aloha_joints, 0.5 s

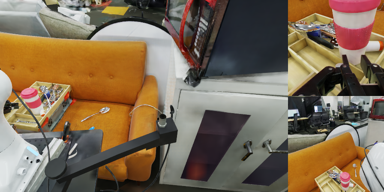R joints 38 82 23 -72 -79 89 -21, 477 317 267, 46 -77 -44, -87 -49 -5, 27. Camera -339 -469 1073, 73 -4 -68, -6 -100 0
[0.670, 1.428, 0.393, -1.251, -1.384, 1.560, -0.363, 0.31]

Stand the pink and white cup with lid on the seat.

[0.663, 1.435, 0.398, -1.238, -1.372, 1.528, -0.410, 0.30]
